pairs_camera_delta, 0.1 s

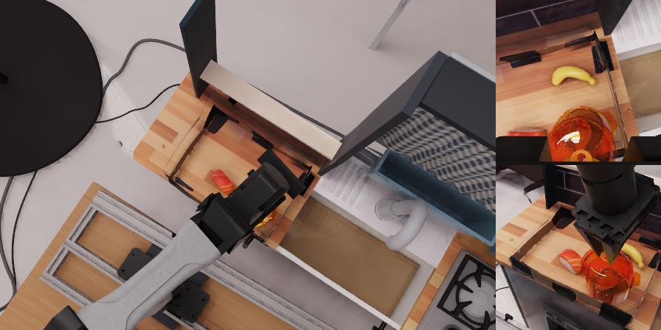R -2 89 855, 28 -11 95, 67 74 -11, 20. Camera 953, 1 -15 -99

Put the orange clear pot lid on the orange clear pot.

position x=-1 y=+1 z=+5 rotation rx=-0.7 ry=-0.9 rz=-0.2 grip=-13
